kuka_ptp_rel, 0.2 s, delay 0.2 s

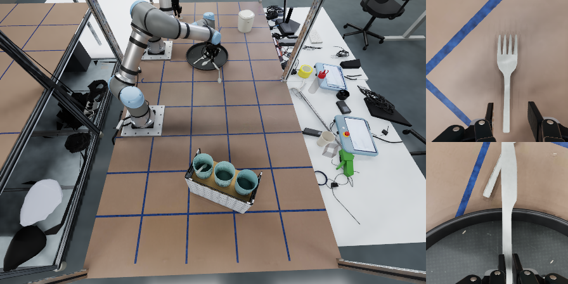R joints 133 -46 75 -114 -101 -247, 470 175 46, 7 -20 -98, -94 -35 1, 11. L joints -2 -106 -121 -43 90 40, 150 854 50, 0 0 -100, 74 -67 0, 40. Camera 427 -1104 1022, 2 48 -88, 100 -4 0

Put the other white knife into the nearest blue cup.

R: GRIP(0.0)
L: GRIP(39.6)
